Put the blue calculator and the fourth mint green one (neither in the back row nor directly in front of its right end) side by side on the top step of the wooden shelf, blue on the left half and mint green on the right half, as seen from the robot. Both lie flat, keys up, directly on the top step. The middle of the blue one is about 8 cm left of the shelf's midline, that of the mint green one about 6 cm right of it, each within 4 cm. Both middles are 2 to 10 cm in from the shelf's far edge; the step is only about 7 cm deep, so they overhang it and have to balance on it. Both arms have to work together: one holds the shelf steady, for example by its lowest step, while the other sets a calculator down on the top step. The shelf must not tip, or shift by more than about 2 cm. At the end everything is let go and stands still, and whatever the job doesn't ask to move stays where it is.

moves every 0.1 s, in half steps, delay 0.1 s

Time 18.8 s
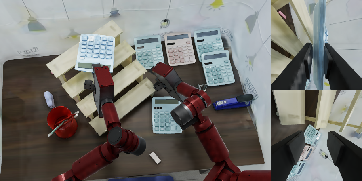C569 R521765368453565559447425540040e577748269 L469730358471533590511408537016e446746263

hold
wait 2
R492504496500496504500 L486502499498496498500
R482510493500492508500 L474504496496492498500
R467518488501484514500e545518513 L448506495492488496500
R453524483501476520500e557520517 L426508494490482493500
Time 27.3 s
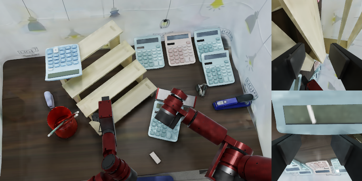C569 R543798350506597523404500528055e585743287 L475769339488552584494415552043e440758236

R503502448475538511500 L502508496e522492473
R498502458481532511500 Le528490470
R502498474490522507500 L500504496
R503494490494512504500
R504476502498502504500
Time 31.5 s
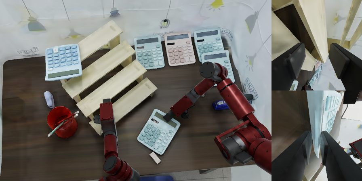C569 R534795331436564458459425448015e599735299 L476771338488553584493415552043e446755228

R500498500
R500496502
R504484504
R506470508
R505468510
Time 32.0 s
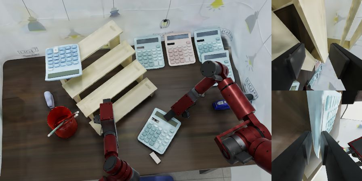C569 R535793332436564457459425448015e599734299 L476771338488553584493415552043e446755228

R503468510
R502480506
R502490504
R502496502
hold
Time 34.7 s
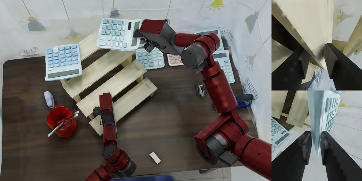C569 R503726388430555545443419511015e574718300 L475777348489553584493415552026e444756236

R464514494498518498500e483508485 Le498500504
R462512494498516500500e490502493
R480510505500516498500e496502498 Le500500502
R466514496500518498500
R480510503500516498500e492496500 Le500500502
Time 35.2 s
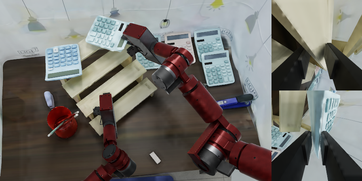C569 R494730388442557559446420524015e569719296 L475777348489553584493415552026e444756236

R488504491e515500513 Le500500502
R488506503500512498500
R486506503500512498500e498490506 Le502500500
R472508496500514498500
R480510505500518496500
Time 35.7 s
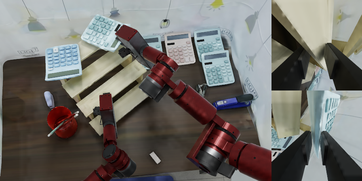C569 R489732388450558564448420531015e568717297 L475777348489553584493415552026e444756236

R484502495e505486512 Le500500502
R490500499502504500500e513490519
R498502504
R500500500
hold
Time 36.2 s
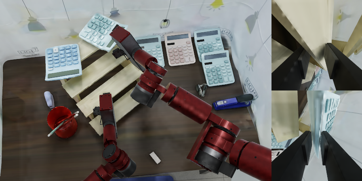C569 R486733388455558568449421534015e567714298 L475777348489553584493415552026e444756236

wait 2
R498502498
R498506498
R498514498
R500518498e521502517
R500518496e527500522
R506514502500500500500
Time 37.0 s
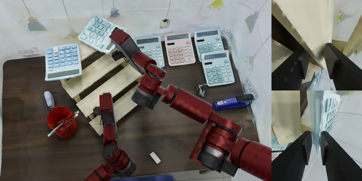C569 R485736387454558567450421535015e569714299 L475777348489553584493415552026e444756236

R502512500
R500508500
R500504500500500500528e509494511
R500502500500500500528e511492513
R504500504502500498513
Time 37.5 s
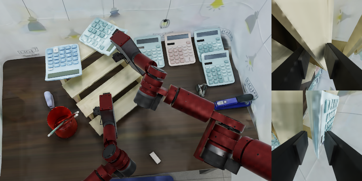C569 R486739387454558567450421535036e572715301 L475777348489553584493415552026e444756236

hold
hold
hold
hold
hold
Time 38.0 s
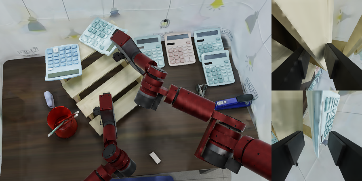C569 R486739388454558567450421534043e572714302 L475777348489553584493415552026e444756236

hold
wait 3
R502498496 L500500500500500500517
R506496492 L500500500500500500517
R517494483 L500496494500500500506
R525490475 L501494490
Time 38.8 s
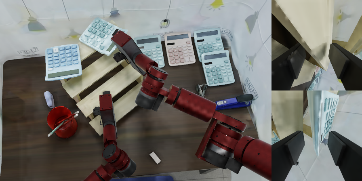C569 R487738386454558568450421534043e574716302 L475777347489553584493415552042e443756236

R538488470 L501486478
R548486467 L500480466
R554488471 L490476457
R556488475 L481474453
R543490482e515530485 L480480461
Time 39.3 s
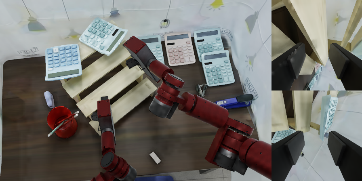C569 R499733378454558568450421534043e582726301 L473772339488553584493415552042e443756230

R529494492e501522484 L482486471
R510498495 L489494485
L496500494
L498498498e509496490
Le511496491
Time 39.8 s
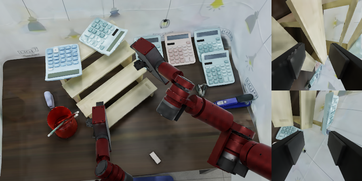C569 R504732377454558568450421534043e584730299 L470769334489553584493415552042e442757225

hold
hold
hold
hold
hold
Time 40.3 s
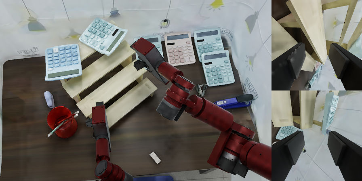C569 R504732377454558568450421534043e584730299 L470769334489553584493415552042e442757224

hold
hold
hold
hold
hold
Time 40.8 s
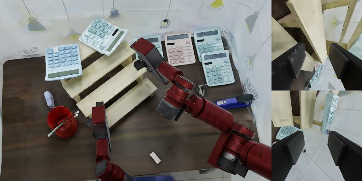C569 R504732377454558568450421534043e584730299 L470769334489553584493415552042e443757224

hold
hold
hold
hold
hold
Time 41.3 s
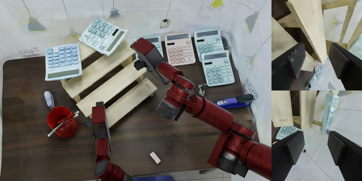C569 R504732377454558568450421534043e584730299 L470769334489553584493415552042e443757224

done
